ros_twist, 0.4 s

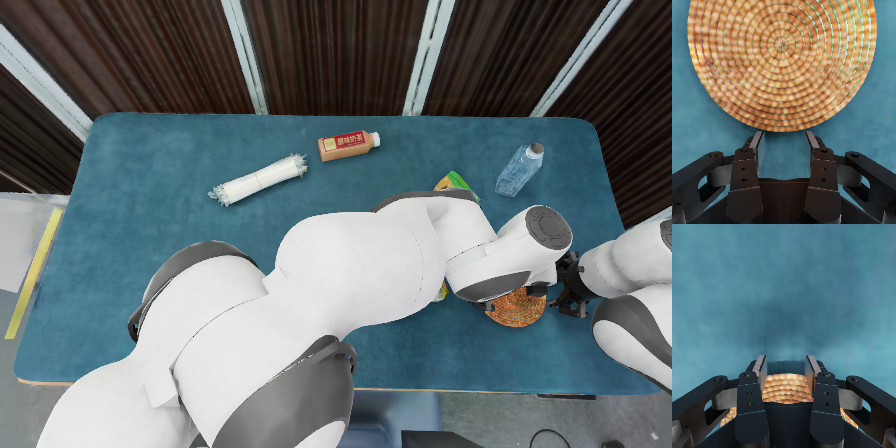R 385 -464 37, -1 2 -100, -100 5 1, 36. L 392 -293 32, -4 -1 -100, -100 6 4, 36. Camera 207 -3 843, 37 1 -93, 3 -100 -1

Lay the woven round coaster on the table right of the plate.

right_twist: {linear: {x: -0.001, y: -0.015, z: -0.011}, angular: {x: 0.00, y: 0.00, z: 0.00}}
right_gripper: {position: 0.036}
left_twist: {linear: {x: 0.000, y: 0.017, z: -0.010}, angular: {x: 0.01, y: 0.01, z: 0.00}}
left_gripper: {position: 0.036}
